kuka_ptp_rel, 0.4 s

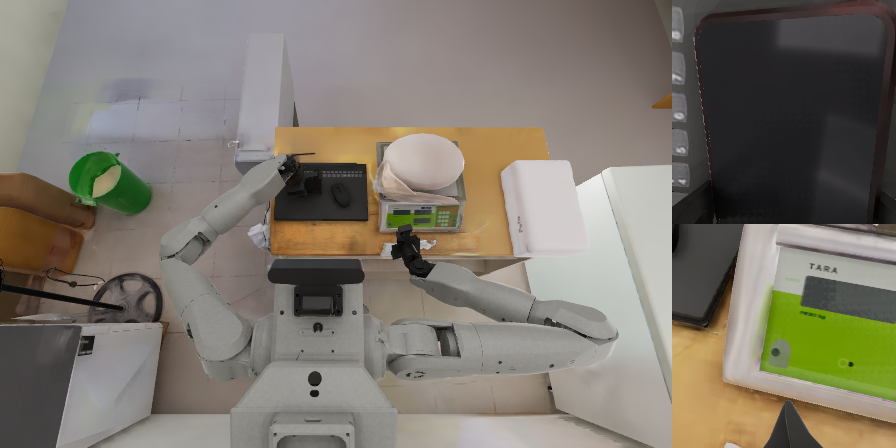R joints 24 -92 24 141 -76 2 -40, 378 -264 171, 77 20 -60, 26 -97 1, 0. L joints 52 40 -65 -94 -15 52 77, 590 111 120, 5 -15 -99, -99 -11 -3, 72. Camera 46 -36 1338, 30 0 -95, 1 -100 0

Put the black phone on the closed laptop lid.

L: PTP_REL {A1 0.10, A2 -0.07, A3 -0.01, A4 -0.13, A5 -0.05, A6 0.21, A7 0.14}
L: GRIP(62.1)
